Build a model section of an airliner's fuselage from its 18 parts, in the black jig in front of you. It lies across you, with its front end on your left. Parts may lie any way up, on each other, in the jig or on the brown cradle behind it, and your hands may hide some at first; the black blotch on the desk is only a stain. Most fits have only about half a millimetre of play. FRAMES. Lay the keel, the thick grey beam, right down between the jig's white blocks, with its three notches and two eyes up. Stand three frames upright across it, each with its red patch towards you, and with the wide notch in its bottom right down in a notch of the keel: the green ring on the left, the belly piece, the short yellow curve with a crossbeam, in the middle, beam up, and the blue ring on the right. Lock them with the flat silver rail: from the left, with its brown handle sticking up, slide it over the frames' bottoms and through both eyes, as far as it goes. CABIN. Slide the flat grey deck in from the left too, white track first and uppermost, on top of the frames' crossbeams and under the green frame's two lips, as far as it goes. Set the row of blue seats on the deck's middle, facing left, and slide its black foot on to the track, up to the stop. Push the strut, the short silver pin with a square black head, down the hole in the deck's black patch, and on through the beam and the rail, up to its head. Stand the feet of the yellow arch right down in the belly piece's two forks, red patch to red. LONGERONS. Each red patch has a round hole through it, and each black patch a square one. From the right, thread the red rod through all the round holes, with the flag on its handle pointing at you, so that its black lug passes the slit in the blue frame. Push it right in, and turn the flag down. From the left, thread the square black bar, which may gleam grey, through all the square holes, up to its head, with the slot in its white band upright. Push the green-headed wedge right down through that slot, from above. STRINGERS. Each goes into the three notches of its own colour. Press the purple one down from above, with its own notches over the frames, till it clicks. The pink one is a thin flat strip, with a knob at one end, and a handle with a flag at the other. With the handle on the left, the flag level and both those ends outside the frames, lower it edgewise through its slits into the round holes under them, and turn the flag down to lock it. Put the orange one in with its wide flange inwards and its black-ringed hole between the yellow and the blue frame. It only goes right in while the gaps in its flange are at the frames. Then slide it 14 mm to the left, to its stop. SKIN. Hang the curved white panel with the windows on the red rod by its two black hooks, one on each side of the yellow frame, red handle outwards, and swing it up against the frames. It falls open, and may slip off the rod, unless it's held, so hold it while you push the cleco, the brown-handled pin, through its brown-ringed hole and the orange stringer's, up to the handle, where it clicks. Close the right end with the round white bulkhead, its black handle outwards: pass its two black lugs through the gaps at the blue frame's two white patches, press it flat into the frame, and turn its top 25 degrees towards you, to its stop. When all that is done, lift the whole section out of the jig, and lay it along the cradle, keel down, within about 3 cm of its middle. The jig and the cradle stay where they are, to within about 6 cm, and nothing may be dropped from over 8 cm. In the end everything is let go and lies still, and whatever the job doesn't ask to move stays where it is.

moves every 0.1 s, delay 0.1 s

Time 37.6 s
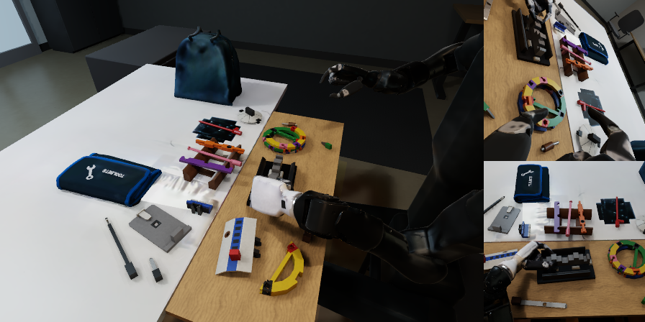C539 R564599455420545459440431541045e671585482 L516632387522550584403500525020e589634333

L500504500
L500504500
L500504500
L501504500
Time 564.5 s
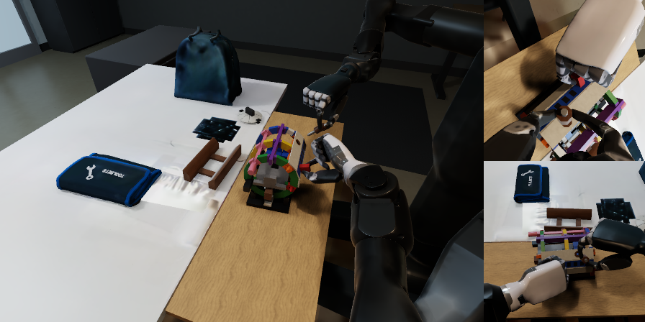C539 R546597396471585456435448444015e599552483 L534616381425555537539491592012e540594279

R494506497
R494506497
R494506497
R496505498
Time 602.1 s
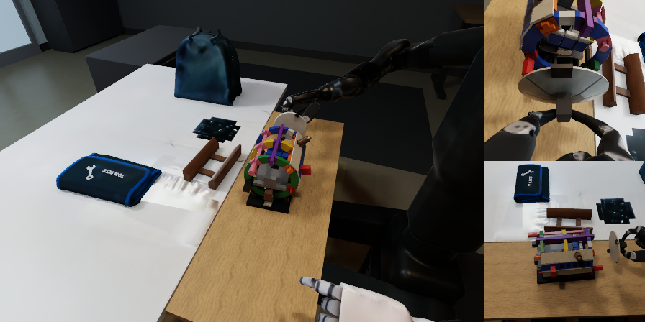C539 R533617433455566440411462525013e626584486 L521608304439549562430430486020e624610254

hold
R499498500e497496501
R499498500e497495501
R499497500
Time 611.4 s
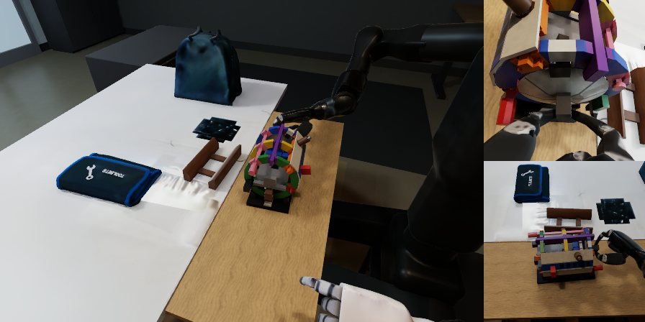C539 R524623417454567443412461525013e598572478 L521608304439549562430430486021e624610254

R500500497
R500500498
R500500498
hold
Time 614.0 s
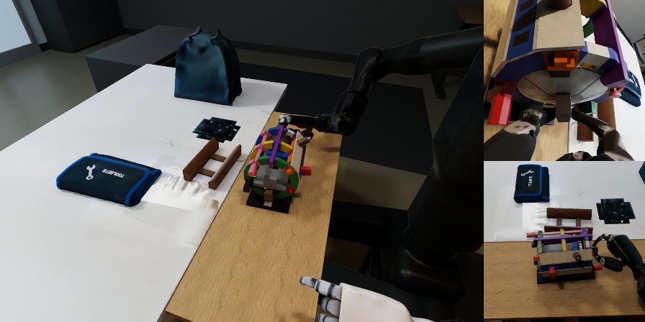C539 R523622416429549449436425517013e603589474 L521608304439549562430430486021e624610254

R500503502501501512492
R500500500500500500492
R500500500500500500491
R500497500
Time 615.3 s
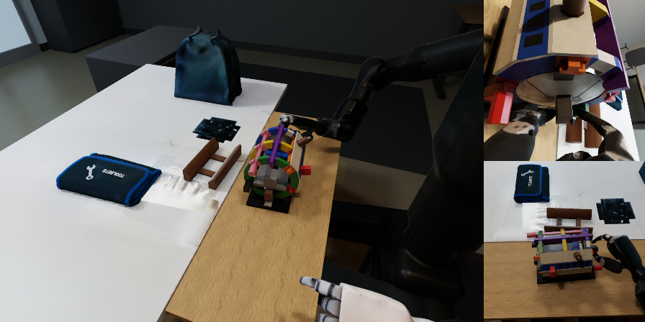C539 R523622416425542449443419516023e606594473 L521608304439549562430430486021e624610254

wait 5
R504500513 L501499506497502501500
R507499526 L501498511493504503500
R509494530505499502500e525494517 L501497519490507505500
R509489528511498503500e526491518 L501496523488509507500
R509484515514497502500 L501495526486511508500
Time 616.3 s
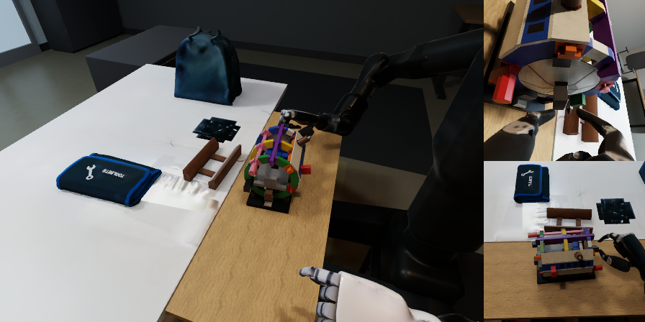C539 R526620423426544449444417509024e610590478 L521608309440553560434425499021e621610253

R508481503517495502500 L501494528485511507500e480502498
R506476495518493504500 L501493528485511507500e479503499
R504474494519492505500e502477511 L500491528486511508500
R503477494519492504500e503479510 L500492528486511508500
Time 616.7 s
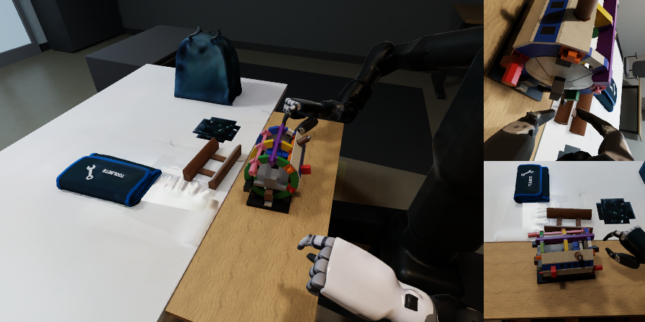C539 R529615422429553454446417488024e613584482 L522607318442559556441422521021e615610252

R503477496518494504500 L501493529485511509500
R503478495518494505500 L501492529485511509500
R504479493519493505500 L501492529485511508500
R504482493519492504500 L501491529485512508500
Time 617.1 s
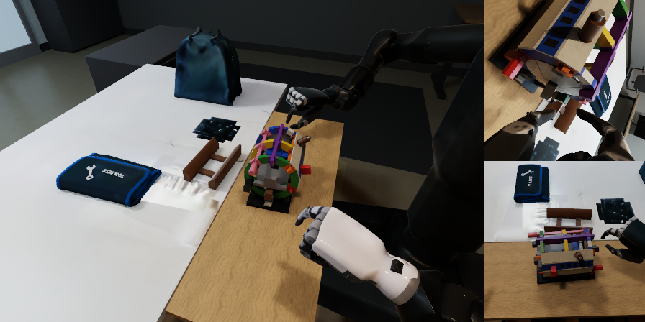C539 R531608419430561462452421462024e613576485 L522606328443565550453424545021e605610251

R503481493519492504500e499480505 L501491529485512509500
R502482494519493504500e501484504 L500491528485511509500
R504483493517493505500 L500490529485511509500
R505486492518492504500 L500489529485512509500
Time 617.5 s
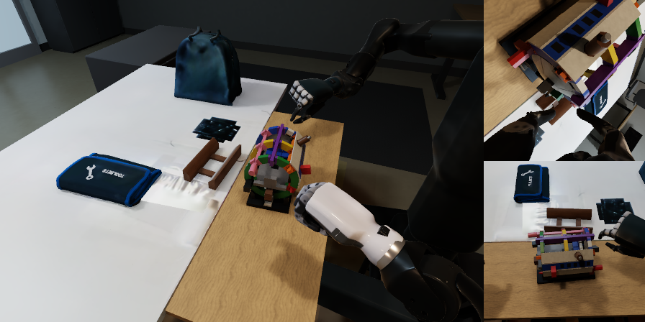C539 R533603417431567473461434435024e611567487 L522604340444571543469434569021e589608252

R504487491518492504500 L500489529486512509500
R504488491519492504500e496487500 L500489529485512510500e454494515
R504489490519492504500e496491500 L500489530485511510500
R505490490517492504500 L500487530486511510500
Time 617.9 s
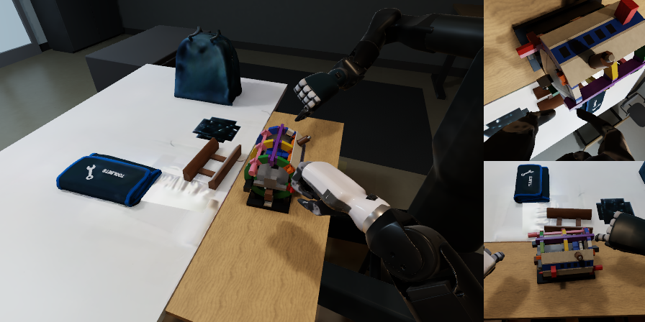C539 R535601414431570484471453417024e609560487 L523603350443574535486449585021e573605256

R505492490517492504500 L500487531487512510500
R504493490518492504500 L500487530486512510500e447477522
R505495489518491504500 L499487530486511510500e446472525
R501499489516492504500e487494494 L500487530486512511500
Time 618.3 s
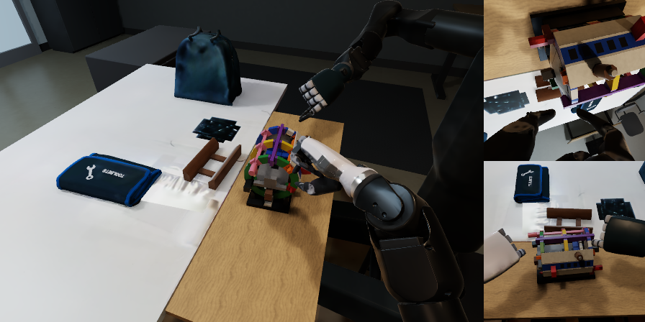C539 R537600412429570495481474405024e606556486 L523602361440575528503467594021e555600265

R497504489514493503500e485500492 L499486530486512511500
R491510492507496501500 L499488530486511510500e453465535
R486514495503497500500 L499488530487510509500e455460535
R488511499 L498489520491507507500
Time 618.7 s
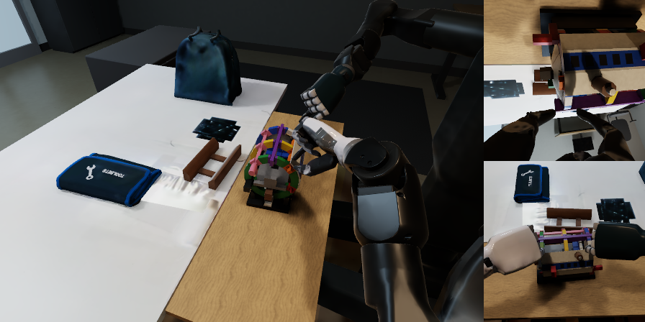C539 R534603410427569500487486402024e602555484 L524600370436573521519489597021e540590275

R495505498 L496493517494506506500
R500501498 L496501515493505504500
L498504514493504503500e484477515
L497503510497502502500e489477506
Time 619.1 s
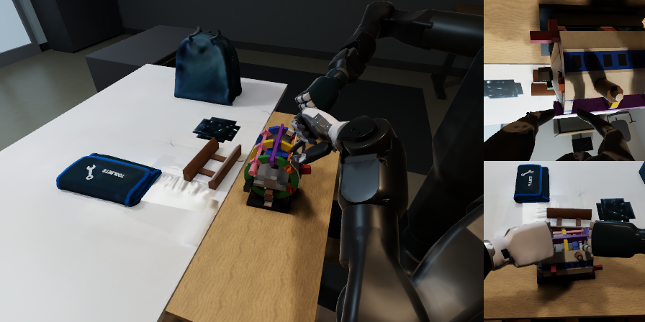C539 R532604410427569500487486402024e600556483 L524600376433572519526498597021e533583282

L495503504
L493505500
L495508500
L496509500e498490496
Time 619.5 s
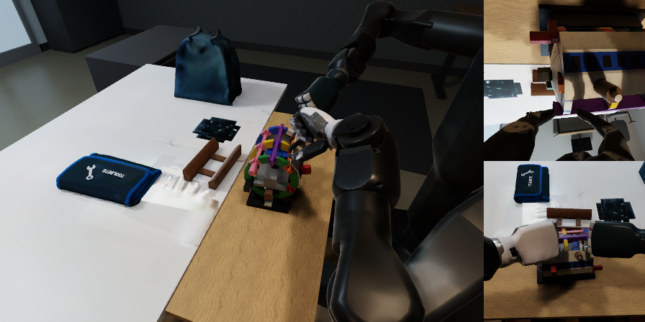C539 R533604410427569500488486402024e600556483 L522601378432571520527499596021e530579283

L497509500e498488496
L496504498
L496500499
L498499500
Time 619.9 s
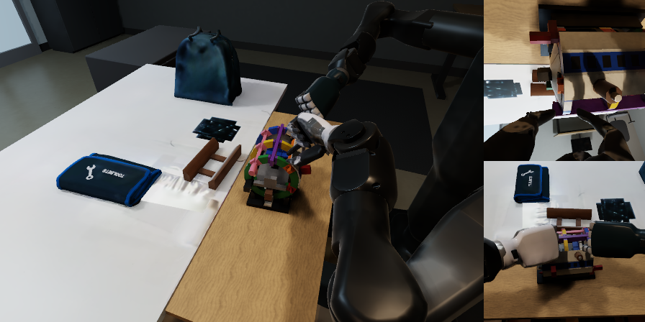C539 R533604410427569500488486402024e600556483 L522604378433571519527500596021e530577283

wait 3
R498503500 L498503500
R496505500 L498505501
R497505500 L499506500
R497505500 L499507500e499495498
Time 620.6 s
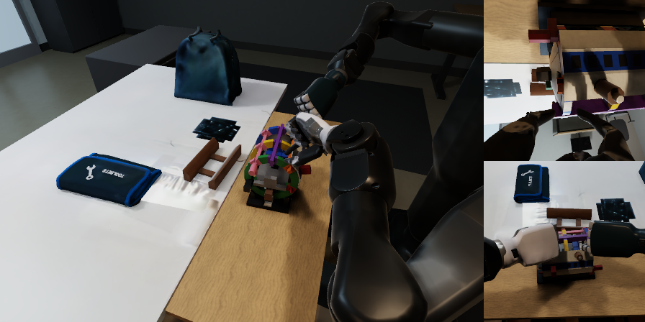C539 R531605410427568500488487402024e599557483 L521604378432571519527500596021e530577282

R496505500 L498508500e499494498
R496505500 L497506499
R497505500 L496504500
R496506499 L497505501
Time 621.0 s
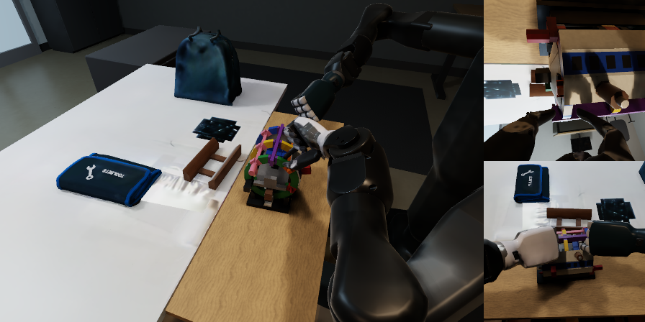C539 R530606410427568500488487402024e598558482 L520607378432571519527500596021e530576282

R496506500 L497506500
R497505500 L499506500
R499503500 L500505500e499496499
L501503500e499495500
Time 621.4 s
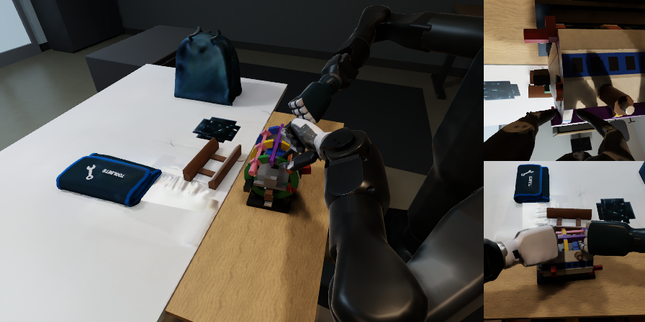C539 R529607410427568500488487402024e598559481 L519608378432571519527499596021e530576282

hold
hold
hold
hold
R500501500499501500474 L500501500500501500477
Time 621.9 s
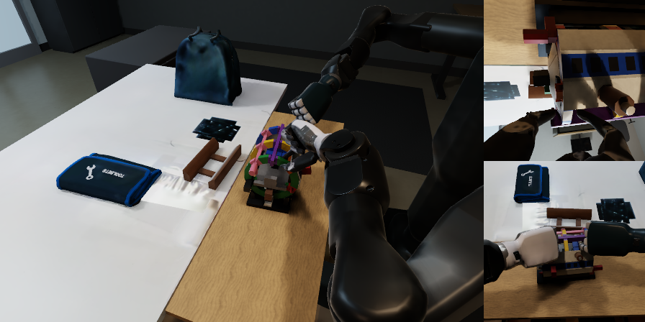C539 R529608409427569500488487402024e598559481 L519609378432571519527500596021e530576282

R500501500499501500474 L500501500500501500477
R500500500500500500494
R500500500500500500494
R500499500500500500494
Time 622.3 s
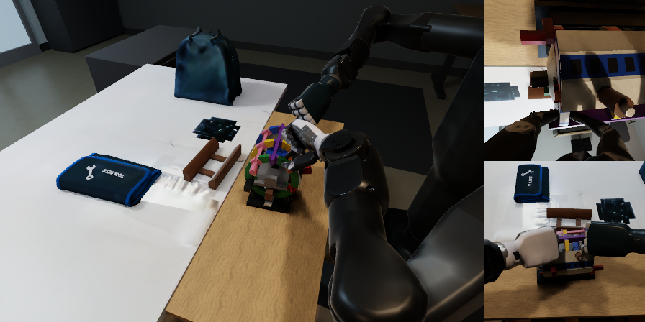C539 R529608409427569499488486402010e598559481 L519608379433571520528499596009e530576282

hold
hold
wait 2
R500493500 L500493500
R500486500 L500486500
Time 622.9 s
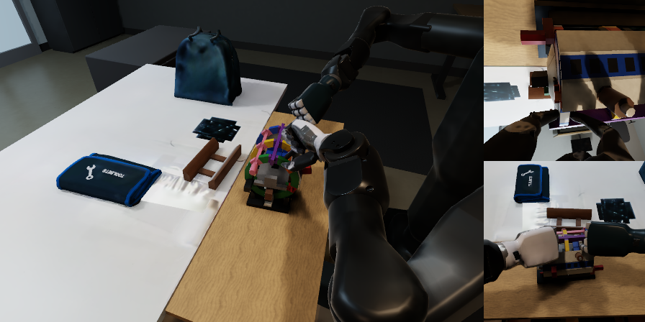C539 R529608409427569499488486402010e598559481 L519608379433571520528499596009e530575282

R500477499 L499477500
R500469499 L499469500
R490465504500501502494 L488465505
R480464509500502503494 L478464510501502503495
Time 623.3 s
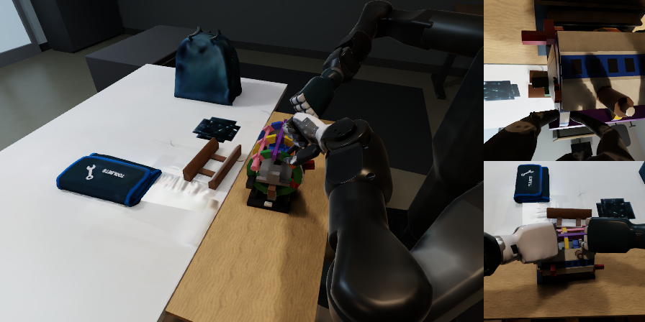C539 R529602409430571499487486402010e597554481 L520602378435574519529500596009e528569283

R470473513500503503494 L466474515502502503495
R465482515500503503494 L461483517502502503495
R469490513500503502494 L465491515e493478511
R469492513499503502494 L465493516501501501495e493476514
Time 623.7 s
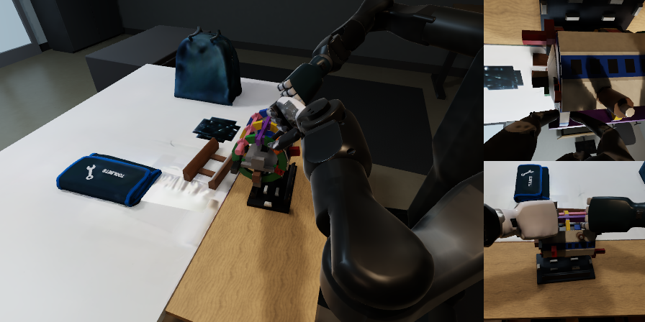C539 R520597413429571502485487402010e595550480 L510597383436573522532500595009e526564285

R467492513499503502494 L463492517500502502495
R466491513499503502494 L463491516500501502495
R466492514500504501494 L464492517501501502495
R465492515500504501494 L463494518501502501495e493481524
